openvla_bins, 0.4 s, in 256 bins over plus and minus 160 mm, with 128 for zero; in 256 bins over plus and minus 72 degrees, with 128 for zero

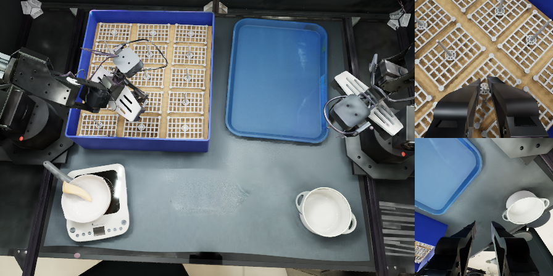R 281 -18 665, -30 51 81, 59 76 -26, 23. L -167 -111 786, 42 -10 90, 69 68 -25, 7. Camera 813, 0 -32 -95

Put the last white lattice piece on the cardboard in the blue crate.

128 128 128 128 128 128 116 127 135 87 125 127 137 119
